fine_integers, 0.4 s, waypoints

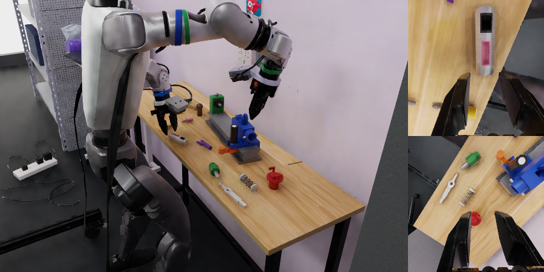R 300 -127 191, -22 12 -97, 66 75 -6, 28. L 145 151 30, 13 -22 -97, -87 -50 -1, 34. Camera -87 -875 585, 28 83 -48, 95 -32 0
30003,-12724,19109,-10275,-26975,-487,2816,14537,15054,3026,25932,-15059,3408,3353

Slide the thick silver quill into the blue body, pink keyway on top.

30003,-12724,19109,-10275,-26975,-487,2886,14721,14683,1504,25879,-15032,3392,3341
